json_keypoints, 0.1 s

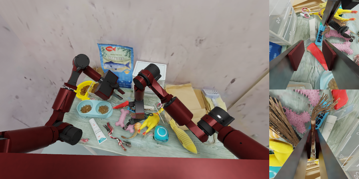R 473 0 63, 15 1 -99, 99 6 15, 6. L 542 104 102, -14 -68 -72, -98 21 0, 35. Base. Head 0 52. Camera 96 3 725, 62 3 -78, 3 -100 -1
{"right": {"points": [455.0, -0.9, 181.6, 460.2, -0.9, 61.0, 486.1, 0.7, 65.0]}, "left": {"points": [559.0, 185.9, 188.8, 514.6, 110.0, 102.5, 568.8, 98.6, 102.5]}, "base": [0.0, 0.0, 0.000], "head": [0.000, 0.906]}

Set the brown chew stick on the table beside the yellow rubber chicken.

{"right": {"points": [429.1, -12.4, 212.6, 432.4, -10.5, 92.2, 452.2, -9.4, 94.4]}, "left": {"points": [558.9, 185.8, 188.8, 514.2, 110.1, 102.5, 569.2, 98.6, 102.4]}}
